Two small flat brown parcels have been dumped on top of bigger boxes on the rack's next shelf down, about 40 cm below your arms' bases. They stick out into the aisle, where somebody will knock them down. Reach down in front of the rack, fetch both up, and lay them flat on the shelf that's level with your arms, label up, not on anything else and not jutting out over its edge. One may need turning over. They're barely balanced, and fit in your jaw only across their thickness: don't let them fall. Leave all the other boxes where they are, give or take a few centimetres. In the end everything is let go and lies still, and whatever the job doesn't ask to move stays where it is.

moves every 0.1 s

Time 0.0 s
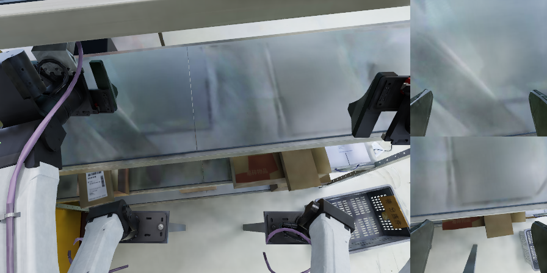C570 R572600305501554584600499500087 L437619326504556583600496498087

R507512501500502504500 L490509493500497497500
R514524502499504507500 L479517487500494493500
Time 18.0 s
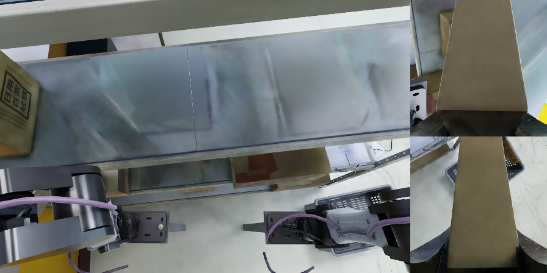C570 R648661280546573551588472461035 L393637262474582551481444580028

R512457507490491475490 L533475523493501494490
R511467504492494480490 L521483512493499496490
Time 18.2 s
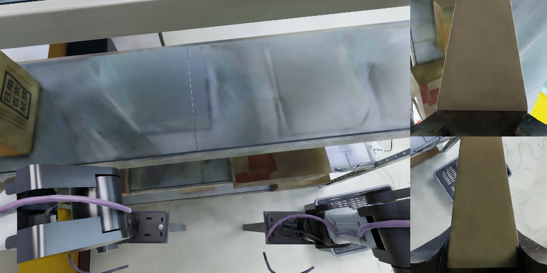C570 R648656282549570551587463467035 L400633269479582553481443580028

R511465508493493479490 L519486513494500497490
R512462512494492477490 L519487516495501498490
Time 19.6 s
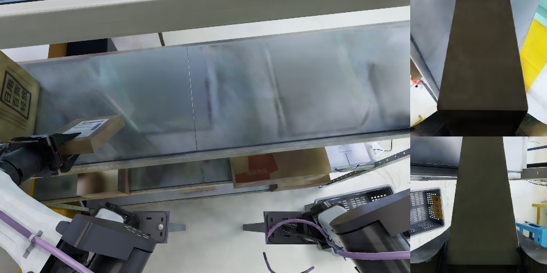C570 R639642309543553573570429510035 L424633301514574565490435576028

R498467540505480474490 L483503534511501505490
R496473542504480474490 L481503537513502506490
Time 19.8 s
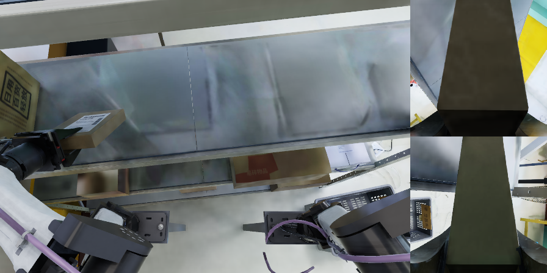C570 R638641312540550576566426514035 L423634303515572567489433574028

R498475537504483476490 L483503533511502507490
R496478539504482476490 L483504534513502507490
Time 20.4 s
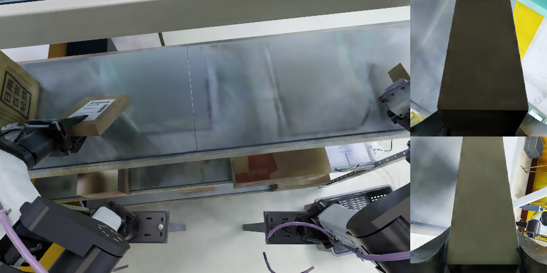C570 R630644326526546585550418529035 L422640314521563575491425566028

R492481537507484476490 L481501534516502510490
R488484537507483476490 L481502533517503510490
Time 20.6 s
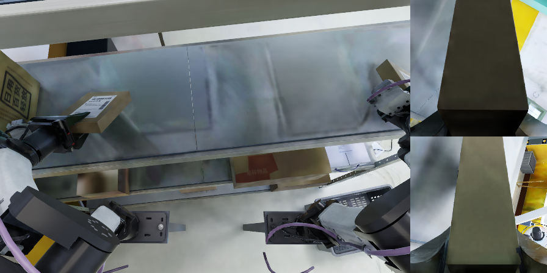C570 R626647332519544588542416534035 L421644319523558578491421561028

R487484537508482474490 L480502533519503511490
R488484536509483475490 L481501531518503512490
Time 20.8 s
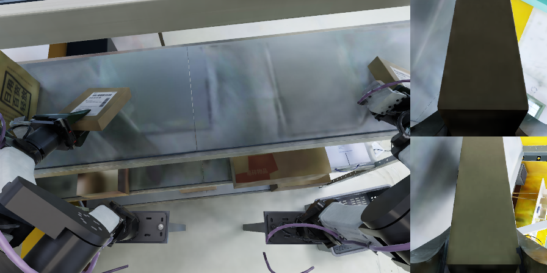C570 R622649336514543589534413536035 L420646322525554581492418557028

R485490535509483476490 L483505529518503512490
R485490533510484476490 L483504528519503513490
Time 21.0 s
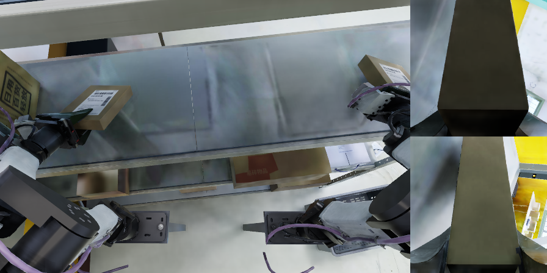C570 R619651340509541591527411538035 L420649324526550583493416553028

R483492531510484478490 L483505527519503513490
R488488524509488481490 L484499523516501513490
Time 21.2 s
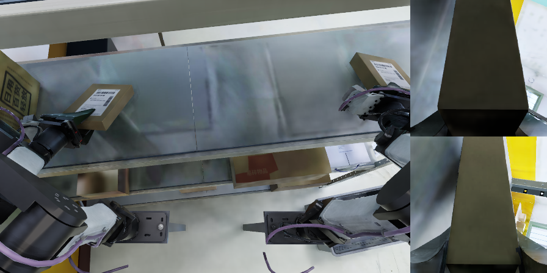C570 R616653343505539592518409538034 L420653326527546584494413549028

R491491519509491484490 L485498520515501513490
R493494515508493486490 L486497517514500513490
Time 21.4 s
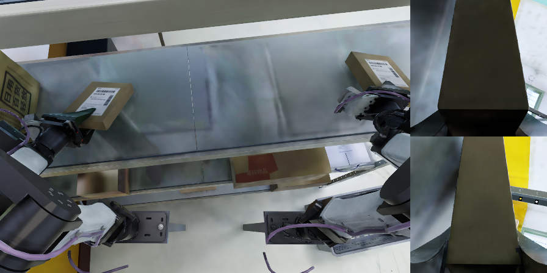C570 R615654345503538593514408537034 L419654327527543586496411546028

R494496513508494487490 L487501515512500512490
R494496512507494489490 L488502514510500511490
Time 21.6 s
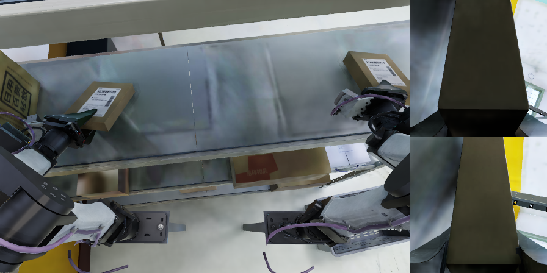C570 R614655346503536593511407536035 L419655327527542587496410544028

R494497510506495491490 L487499514509500512490
R494497510505495492490 L487499513508499511490
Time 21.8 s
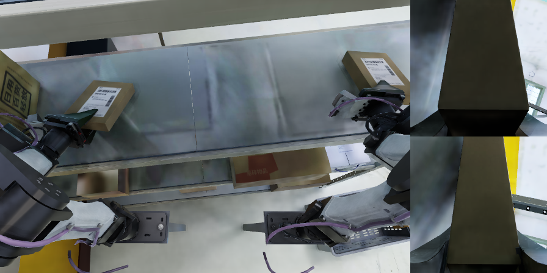C570 R614656347502535594508407535034 L419656328528540588498409542028

R493498509504496492490 L488500512508499511490
R493500508504496493490 L489502511507499510490
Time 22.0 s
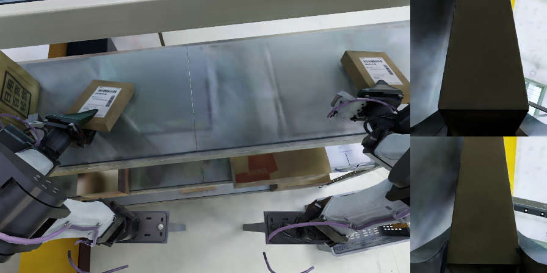C570 R613657347501534594506406534035 L419657328528538588499408540028

R492501507504496493490 L489502511507498510490
R494500506503496494490 L489501510505498509490
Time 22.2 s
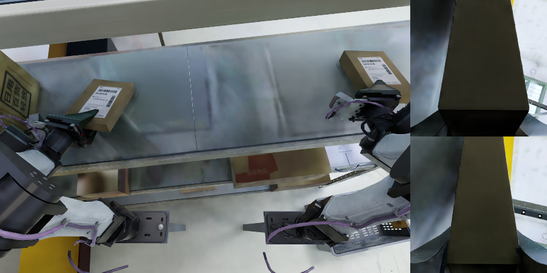C570 R613657348501533594504406533035 L419658328528537589500408538028

R494499506502497495490 L489500510504497509490
R495498505502497496490 L489499510504497508490
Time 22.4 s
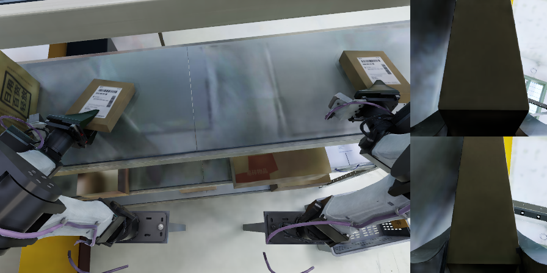C570 R612658348501533594503406533035 L419658328528536589501407538028

R495498505502498496490 L489498510503497508490
R495498504502498497490 L489498510503497508490
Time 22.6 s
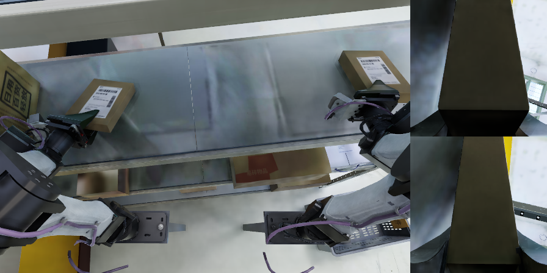C570 R612658348500533594503406533035 L419658328528536589501407537028

R496497504502498497490 L489498509503497508490
R497497504502498497490 L488498509503497508490
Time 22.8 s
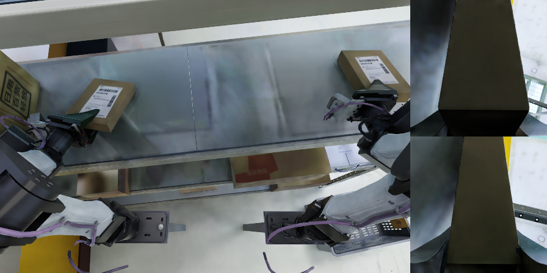C570 R611658348500533595502406533035 L419658329528536589502407537028

R499497503502499497490 L488498508503497507490
R499496502 L490497506503497506490
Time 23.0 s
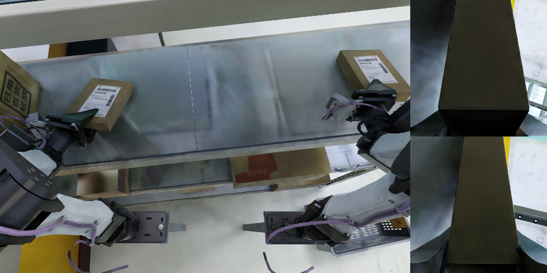C570 R611658349499532595501405532035 L418659329526537589503407537028

R500496501 L493496505502498505490
R501496501 L495496503502499503490
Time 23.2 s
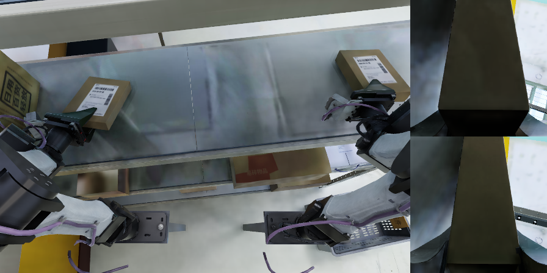C570 R611658349499532595501405532035 L417658330524536590505407536028

R502495501 L498497502
R502495501 L499497501
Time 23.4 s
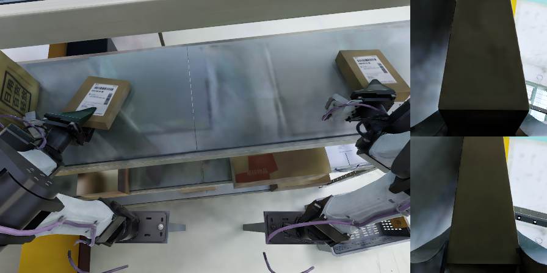C570 R611658349499532595501405532035 L416658330523536590505407536028

R502496501 L499498501
R502496501
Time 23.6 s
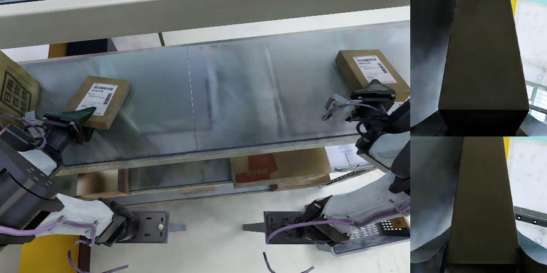C570 R611658349499532595501405532035 L416658330523536590506407536028

R502496501
R502496501
R502496501
R502496501
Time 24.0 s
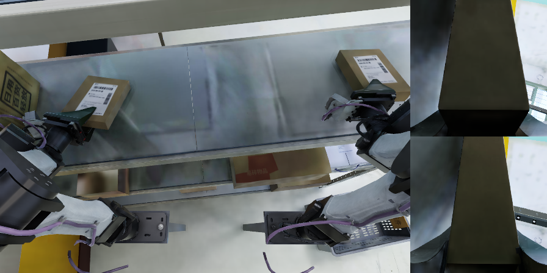C570 R611658349499532595500405532035 L416658330523536590506407536028

R502497501
R502497500
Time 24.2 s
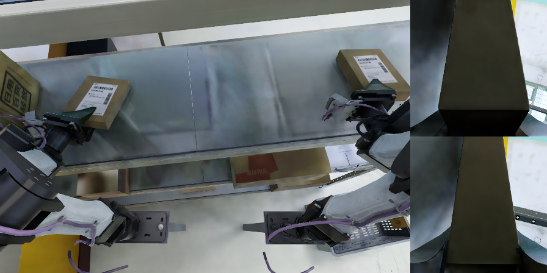C570 R611658349499532595500405532035 L416658330523536590506407536028

R501498500
R501498500
R501498500
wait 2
R501499501498500500540 L500500501499500501540
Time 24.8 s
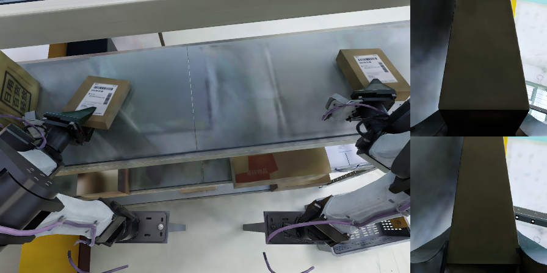C570 R611658349499531595500405531036 L416658330523536590506407536030

R500500501497500500540 L501501501497500501540
R500505504490500500540 L501505504491500503540
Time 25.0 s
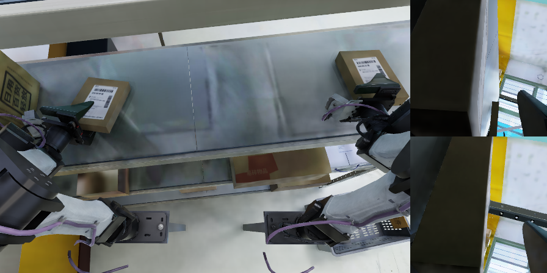C570 R611658349499532595499405532074 L416658331523536590506407535068

R501509507484500501515 L502511505484500504521
R501512504479501501512 L502517501478499506517
